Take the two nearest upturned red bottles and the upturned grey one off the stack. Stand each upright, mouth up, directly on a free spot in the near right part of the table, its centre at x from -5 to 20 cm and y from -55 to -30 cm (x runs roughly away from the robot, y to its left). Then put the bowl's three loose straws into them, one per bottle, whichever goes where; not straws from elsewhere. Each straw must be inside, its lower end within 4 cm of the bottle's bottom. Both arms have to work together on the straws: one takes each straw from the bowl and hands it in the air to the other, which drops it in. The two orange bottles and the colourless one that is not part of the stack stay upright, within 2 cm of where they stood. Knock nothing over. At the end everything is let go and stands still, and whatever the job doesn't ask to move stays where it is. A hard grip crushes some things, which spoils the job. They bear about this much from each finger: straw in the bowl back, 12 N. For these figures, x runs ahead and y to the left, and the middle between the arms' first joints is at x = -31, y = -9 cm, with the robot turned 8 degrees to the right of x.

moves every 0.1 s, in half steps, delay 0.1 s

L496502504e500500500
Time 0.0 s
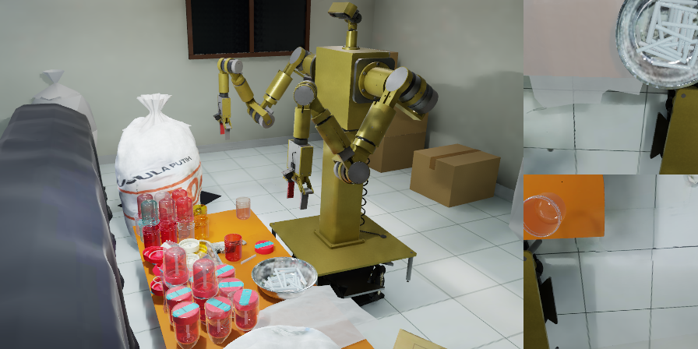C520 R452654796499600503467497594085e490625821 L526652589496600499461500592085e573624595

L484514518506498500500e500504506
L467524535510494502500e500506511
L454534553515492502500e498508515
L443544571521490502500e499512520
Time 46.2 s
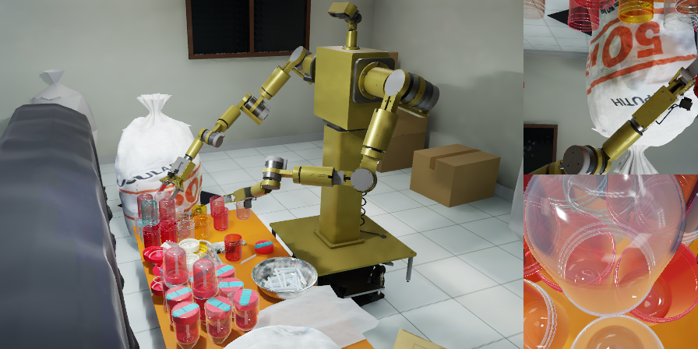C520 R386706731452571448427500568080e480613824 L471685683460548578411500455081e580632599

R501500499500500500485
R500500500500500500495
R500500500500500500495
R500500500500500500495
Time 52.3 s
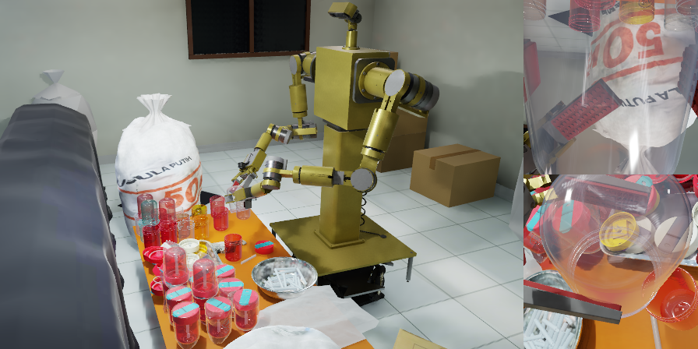C520 R473677682461552424439547564081e537650817 L471685683461548578411500455069e580632599

R509488519
R509488519e522504507 L500500500483522535500
R509488519e525504504 L500500500465542568500
R505494512 L499500501477526543500
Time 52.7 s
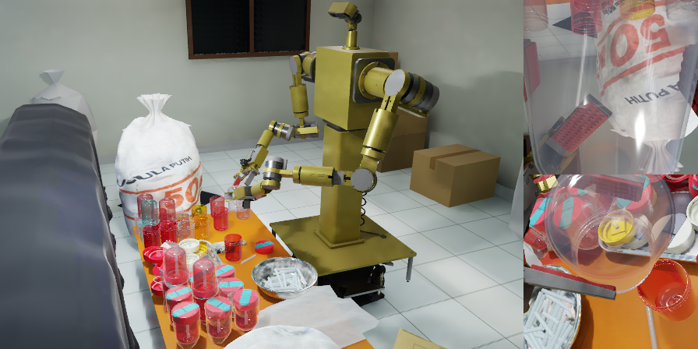C520 R475675686461552424438546564082e540651819 L471685683460548578408479466069e580632599

R505494509 L500500500481524539500
R507490513 L500500500472534555500
R505490512 L500500500475530547500
R504492510 L500500500472534553500
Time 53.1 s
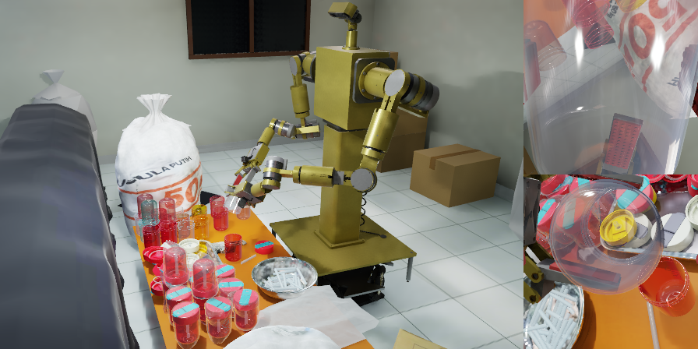C520 R476673688461552424439547564082e542651820 L471685683460548578418443494069e580632599

R502490509 L500500500468540565500
R501494507e514502495 L500500500478528544500
R498494504503498497500e499500487 L500500500475532550500
R498492504507496493500 L500500500464544574500
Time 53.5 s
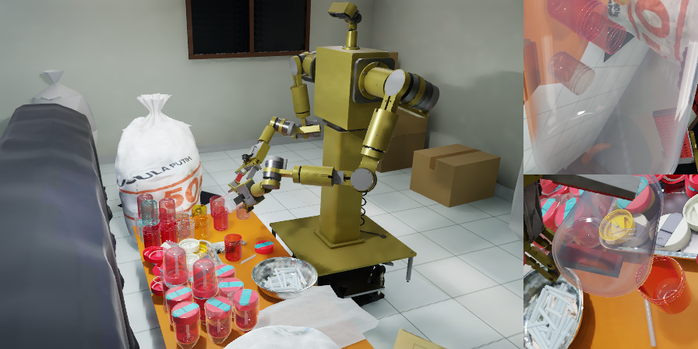C520 R477672690462553424439547564082e542651821 L471685683461548578451417526069e580632599

R494490500510492491500 L500500500464544571500
R493490495509492489500 L501502499469538561500
R492490497509492492500 L500500500475530550500
R494492497509492492500 L500500500477526543500
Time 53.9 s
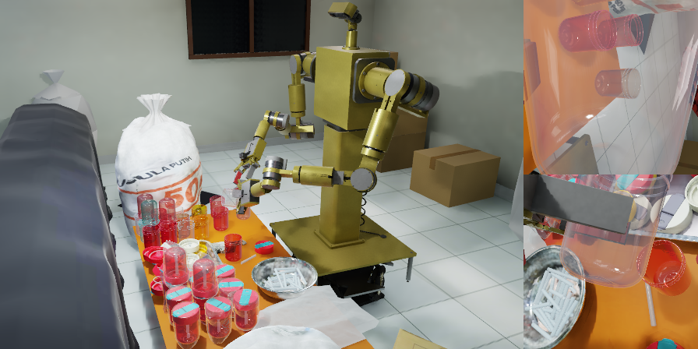C520 R476671690470561427439547564082e533650817 L471685682461548578507417555069e580632599

R493492495507494493500e467488473 L500500500477528543500
R493494495507494493500e473490476 L500500500480526540500
R497494497506496492500 L499500499483520535500
R496494498506496495500 L500500500485518530500
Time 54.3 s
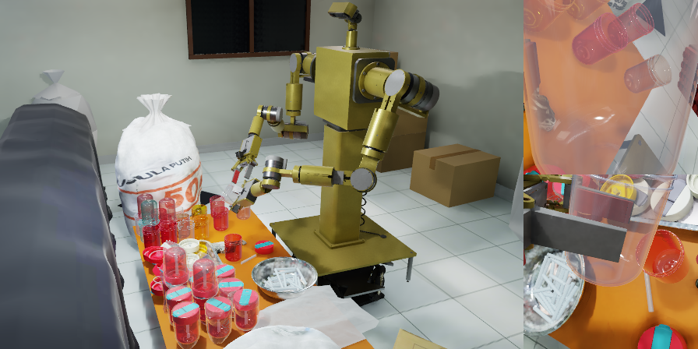C520 R475670690477567429439547564082e525647813 L471685682461548578543434562069e580632599

R496494498504494496500 L501500499485520530500
R496494498506494495500 L500500500485520530500
R496496498506496495500 L500500500485518530500
R496494496505496493500 L500500500485518530500
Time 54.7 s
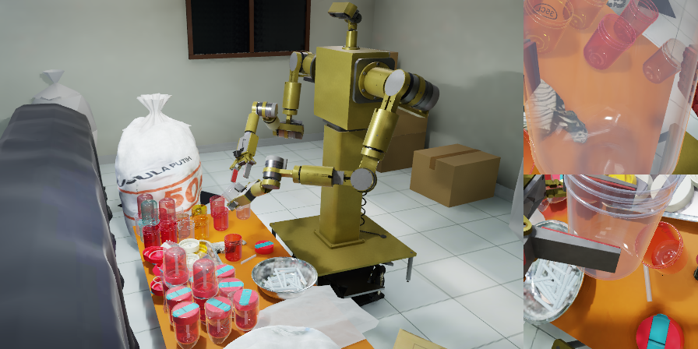C520 R474669690482570431439547564082e519644810 L471685683461548578565455561069e580632599

R499496499 L500500500491512519500
R496496498503496497500e473486500 L500500500491512519500
R499498499504494496500e465482497 L500500500486518526500
R496496498506496495500 L500500500486518529500
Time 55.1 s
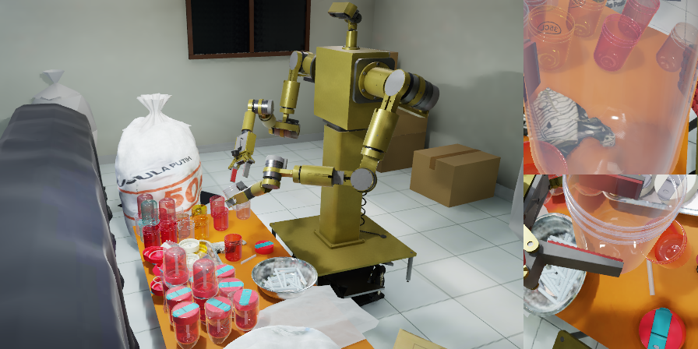C520 R474669689487573433439547563082e514642808 L471685683461548578579474556069e580632599

R499496499506496495500 L500500500485518530500
R497494497506496495500 L500500500485518530500
R499496499504496496500 L500500500491512519500
R501496499e483490505 L500500500497504506500
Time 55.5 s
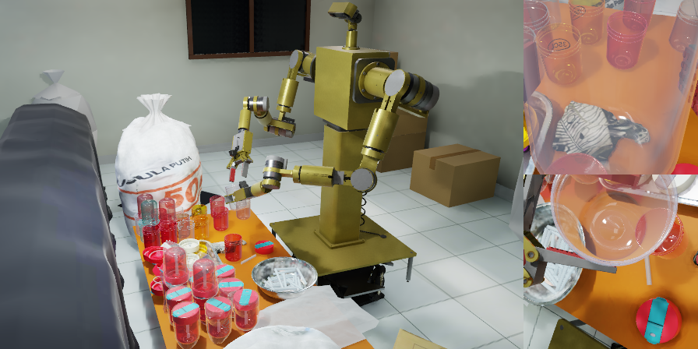C520 R473668689491576436439547564082e509638806 L471685683460548578589498546069e580632599

Re490496509
hold
hold
hold
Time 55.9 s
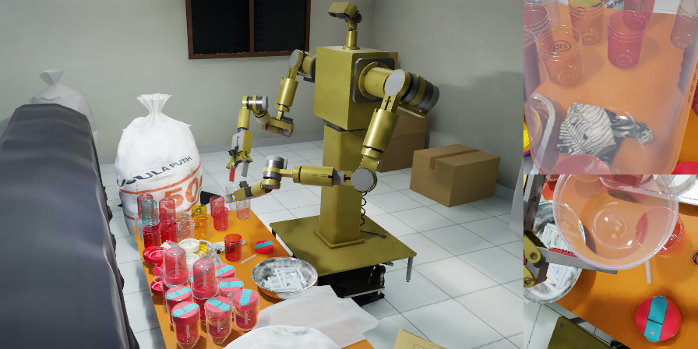C520 R473668689492577436439547564082e507637806 L471685683461548578589499545069e580632599

R497508494
R495518486
R495520483
R496520484
R496520484
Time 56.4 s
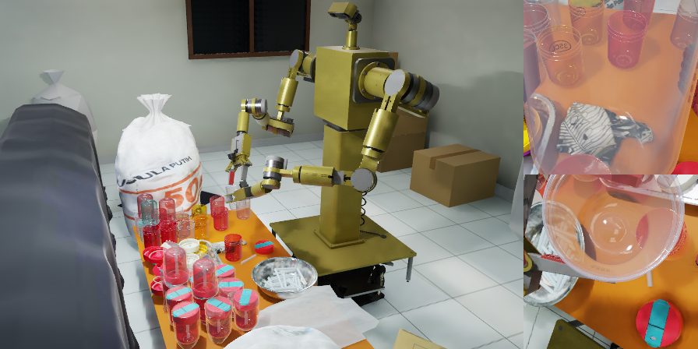C520 R473672686492577436439547564082e507637805 L471685683461548578589499545069e580632599

R498520483e493496501
R498520483e493496501
R498520486
R500512492
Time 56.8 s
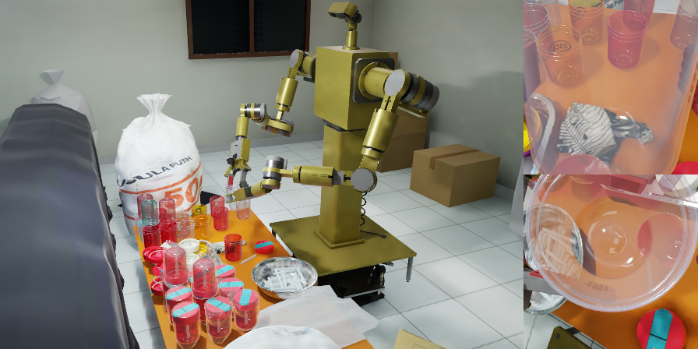C520 R472676683492577436439547564082e507636804 L471685683461548578589499545069e580632599

R500510492
R499514487
R499512490
R500506494500500500481
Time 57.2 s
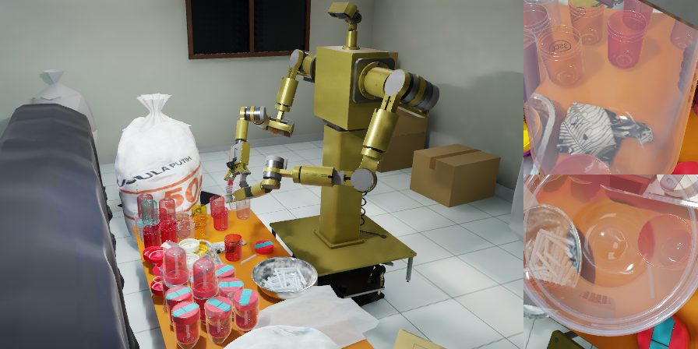C520 R471679681492577436439547564082e507636803 L471685683461548578589499545069e580632599

R499504496500500500481
R500502497500500500486e491496505
R501502499500500500494e491496508
R500502500500500500494
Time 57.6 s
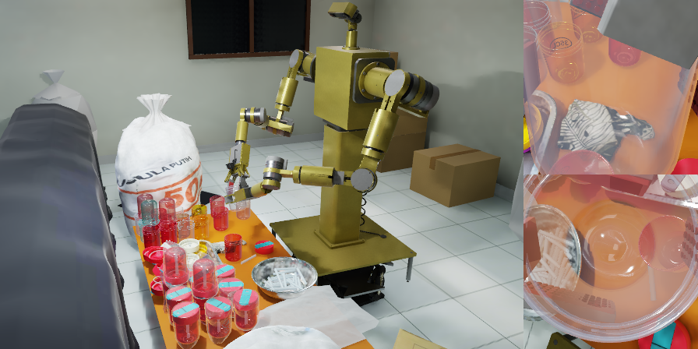C520 R471679680492577436439547564070e507636802 L471685682460549578589500545069e580632599

R500500500500500500494
R500498500500500500504 L500498497500500500514
L500498497500500500514
R497494508 L505492490500500500512
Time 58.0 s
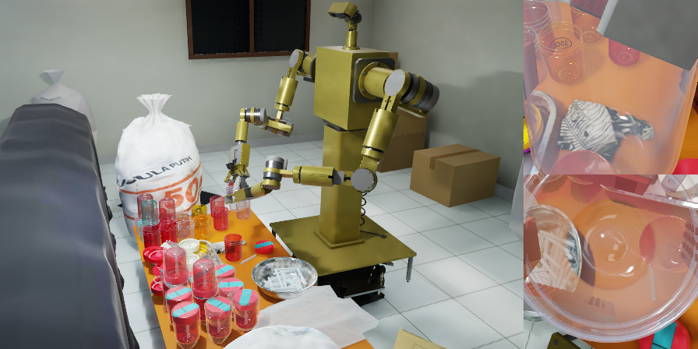C520 R471679680492577436439547564070e506636803 L471685682460549578589500545074e580632598

R491486517 L509486483500500500505
R489482521 L511484479
R489482521 L509484481
R491482519 L509484481
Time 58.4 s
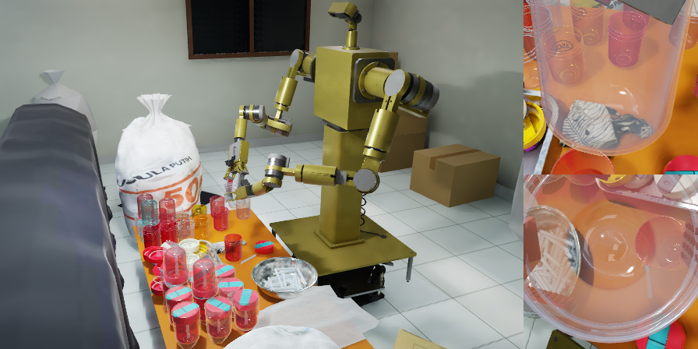C520 R470677683492576436439547564070e505635805 L473682679461548578589500545081e582631596

R489484518 L511484479
R494490511 L506492486
R498498504 L502498496
R500500500
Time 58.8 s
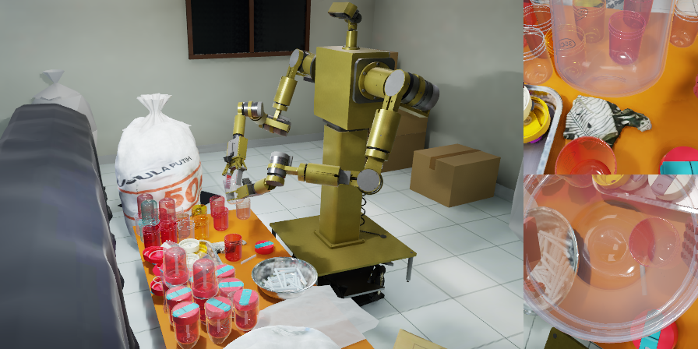C520 R468674686492576436439547564070e503635807 L474679676460548578589500545081e584630593

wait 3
R495528524506500503500e506508516
R489600586519500512500e522524553
R493674658537498523500e541538595
R513708709548492526500e557540621
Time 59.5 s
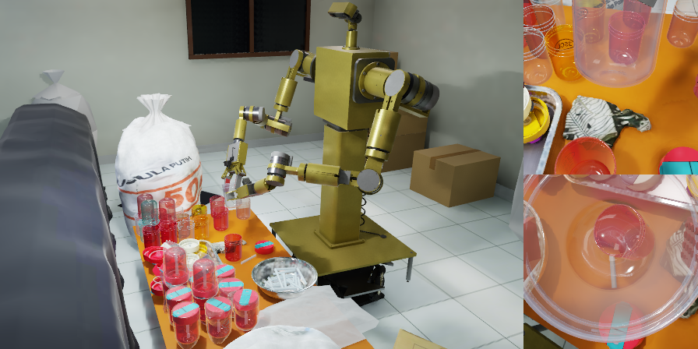C520 R466687698486582444436536568070e506638814 L474679676460548578589500545081e584630593

R533694722550484525500e563530624
R544650693542482519500e555516610
R537590626526488511500e535506571
R518534552511494503500e514500527
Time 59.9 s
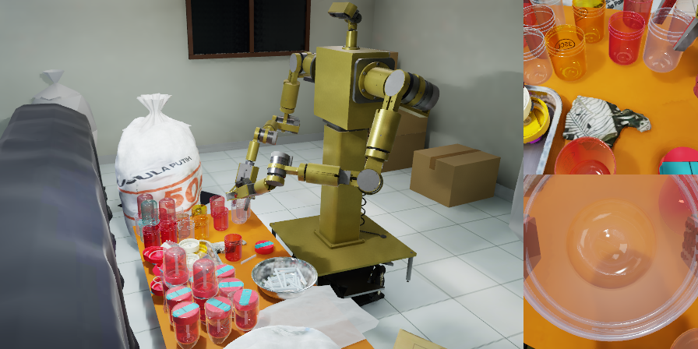C520 R472723739476592470426503567070e517643836 L474679676460548578589500545081e584630593

R504506510
hold
hold
hold
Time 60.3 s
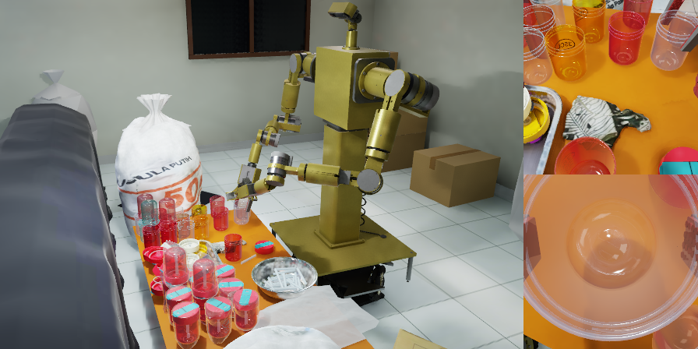C520 R473725743476593472425500566070e519643839 L474679676460548578589500545081e584630593

R503508500
R504516502
R503520503e530512494
R501520501e533514491
R503522500
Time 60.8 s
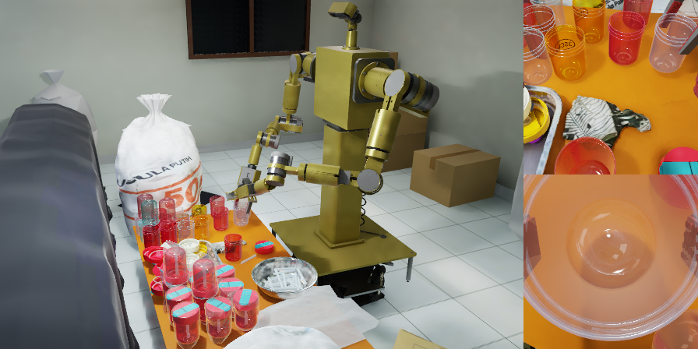C520 R473728742476593472425500566070e521645839 L474679676460548578589500545081e584630593

R500520500
R500516500
R501512499
R500510500
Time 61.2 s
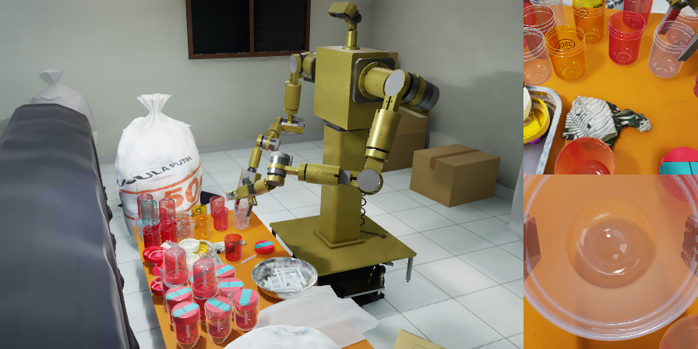C520 R473732742476593472425500566070e523645838 L474679676460548578589500545081e584630593

R500506500
R500502500500500500514
R500500500500500500514
R501498501500500500511
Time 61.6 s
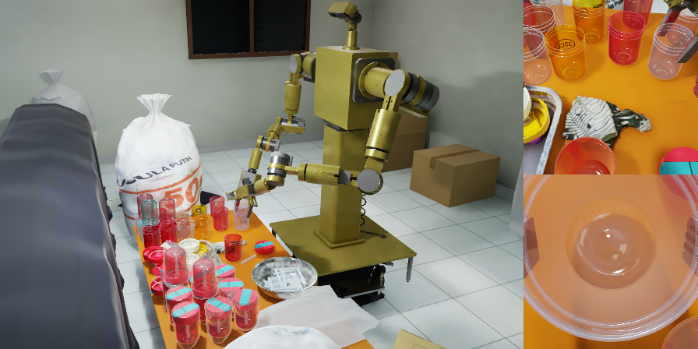C520 R473733742476593472425500566075e523646838 L474679676460548578589500545081e584630593

R501494501
R503488503
R504480504e510502505
R504476504e510502505
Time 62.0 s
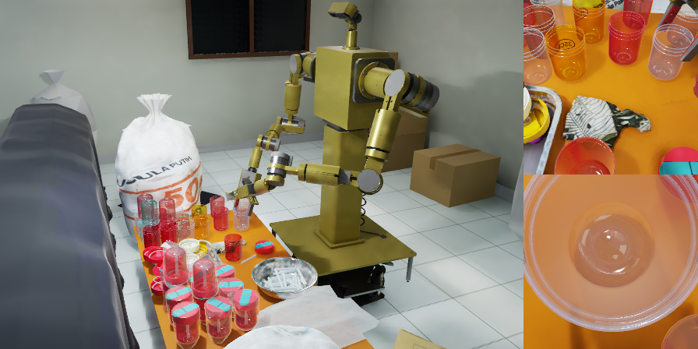C520 R474731743476593472425500566081e524646838 L474679676460548578589500545081e584630593

R504476504
R503476503
R503478503
R501478501
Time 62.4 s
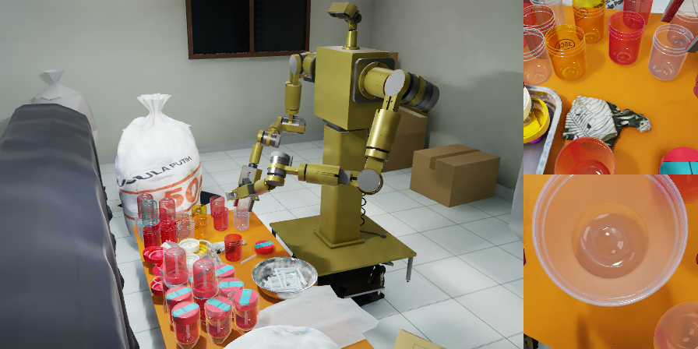C520 R474726743475593472425500566081e524646839 L474679676460548578589500545081e584630593

R501476501
R501476501
R503476500
R500484500
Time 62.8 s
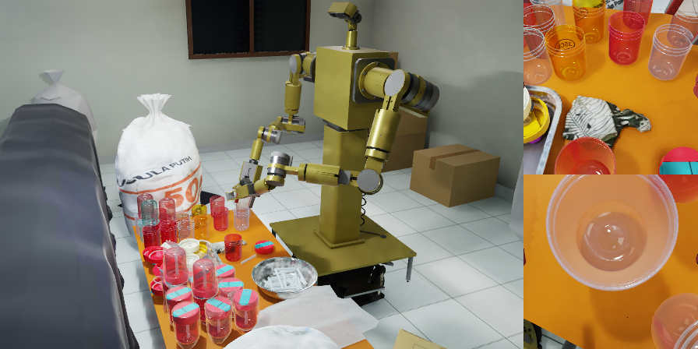C520 R475721744476593472425500566081e524645839 L474679676460548578589500545081e584630593

R500494500
hold
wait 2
L503506500e500500503
L508518500496504498500e498504507
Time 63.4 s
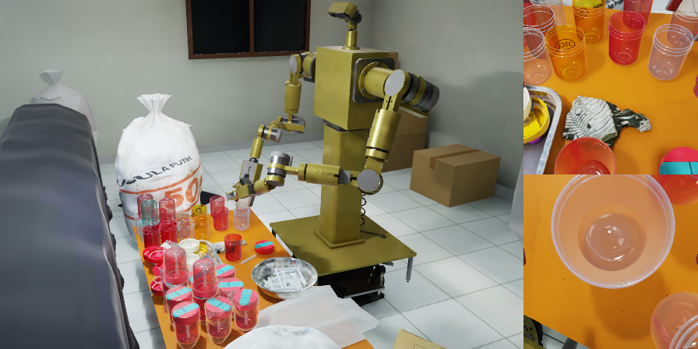C520 R475720744476593472425500566081e524645839 L474679676461548578589500545081e584631593

L518536499487506495500e498506513
L527554497482508495500e499510517
L536568494478510493500e502514523
L543580490475512490500e500516530
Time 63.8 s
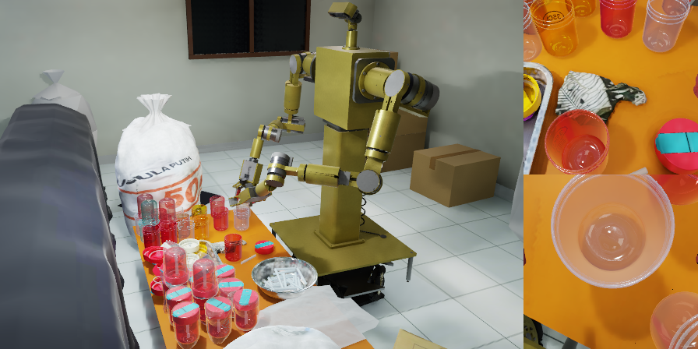C520 R475720744476593472425500566081e524645839 L479689675466558574591501541081e584632596

L548586481471512489500e500516533
L549588471467510487500e501518534
L551588461464510487500e503518538
L553586451462508486500e503518541
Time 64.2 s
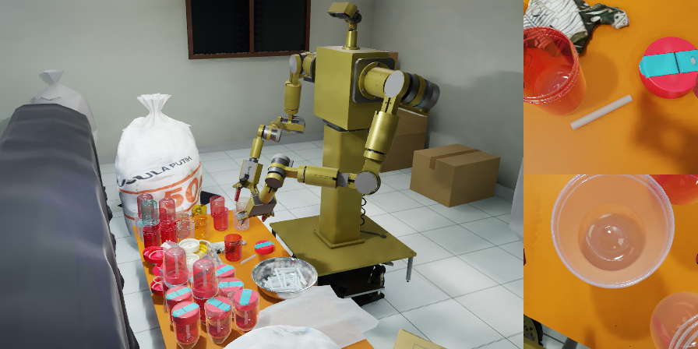C520 R475720744476593472425500566081e524645839 L489707669478576560595502532081e584636603

L551578443461506484500e503518541
L549566436460504486500e501516543
L545554431461502487500e504516543
L545546428462500486500e503514541
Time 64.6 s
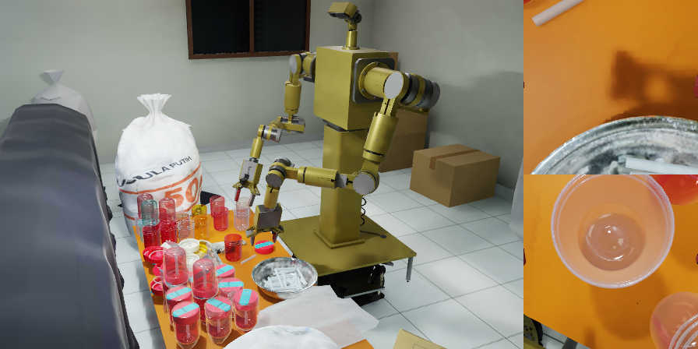C520 R475720744476593472425500566081e524645839 L500724655489593535596500528081e584639611

L540532428464498487500e503510538
L535520432465498489500e503510536
L532510440469496490500e503508533
L526502449473496492500e504508528
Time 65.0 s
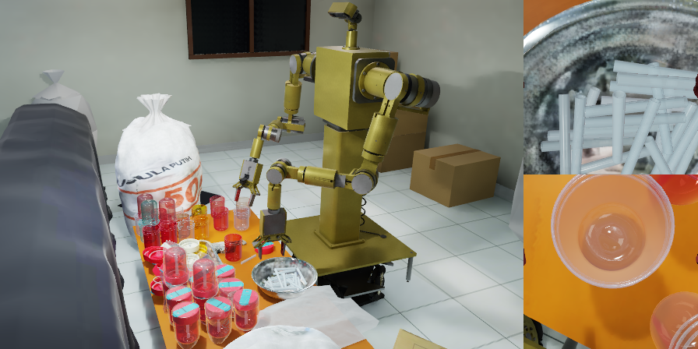C520 R475720744476593472425500566081e524645839 L509730640498600509595499530081e585642619

L522500458479496495500e505506523
L515498470485496498500e504504516
L512498484492498497500e502502509
L503500494e498500504
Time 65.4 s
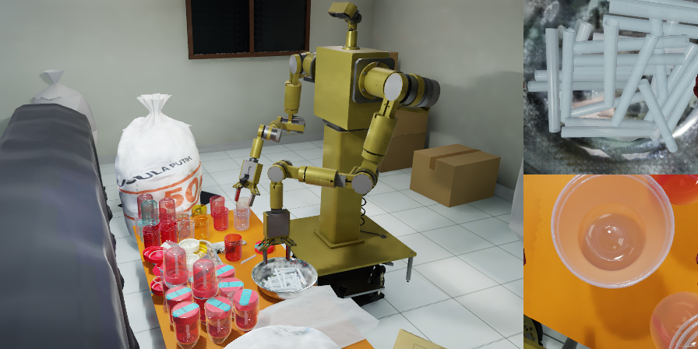C520 R475720744476593472425500566081e524645839 L513730631502600494595500533081e586643623

L497500500
hold
hold
hold
L499506499500500500460
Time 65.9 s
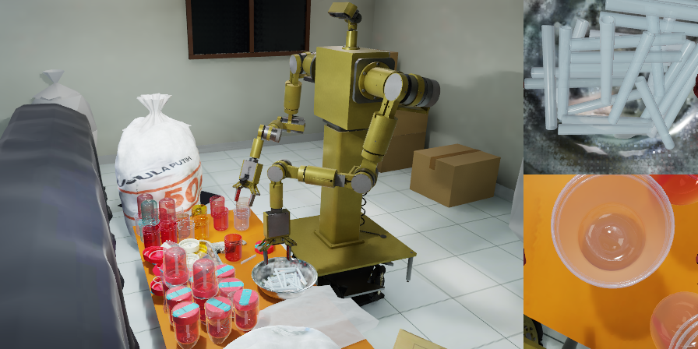C520 R475720744476593472425500566081e524645839 L513730631503600494594500533081e586643624

L496512496500500500460
L496514496500500500460
L494514497500502500468
L497516497500502500487e495496483
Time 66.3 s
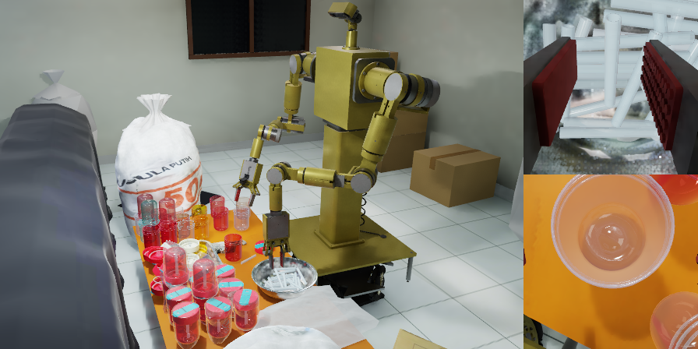C520 R475720744476593472425500566081e524645839 L513732630503600493594500533029e585642623

L499516499e495496480
L500516494
L500516497
L501516499
